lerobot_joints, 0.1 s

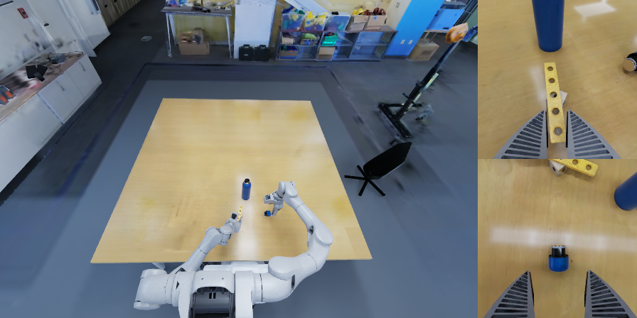R joints -33 -62 -63 -90 -8 -18 76, 526 -331 101, 5 11 -99, 99 9 6, 80. L joints 83 4 38 -112 -38 66 42, 472 -90 48, 58 -24 -77, -38 -92 0, 28. Camera -91 -61 1401, 64 -3 -77, -1 -100 2
{"right_j1.pos": -33.1, "right_j2.pos": -62.3, "right_j3.pos": -62.9, "right_j4.pos": -89.9, "right_j5.pos": -8.1, "right_j6.pos": -18.1, "right_j7.pos": 76.0, "right_grip.pos": 67, "left_j1.pos": 83.1, "left_j2.pos": 3.9, "left_j3.pos": 38.0, "left_j4.pos": -111.8, "left_j5.pos": -37.7, "left_j6.pos": 66.3, "left_j7.pos": 42.2, "left_grip.pos": 24}

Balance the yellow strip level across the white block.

{"right_j1.pos": -31.4, "right_j2.pos": -62.8, "right_j3.pos": -65.6, "right_j4.pos": -90.2, "right_j5.pos": -6.9, "right_j6.pos": -18.3, "right_j7.pos": 74.8, "right_grip.pos": 68, "left_j1.pos": 83.2, "left_j2.pos": 3.8, "left_j3.pos": 38.3, "left_j4.pos": -111.7, "left_j5.pos": -37.6, "left_j6.pos": 66.0, "left_j7.pos": 42.3, "left_grip.pos": 42}
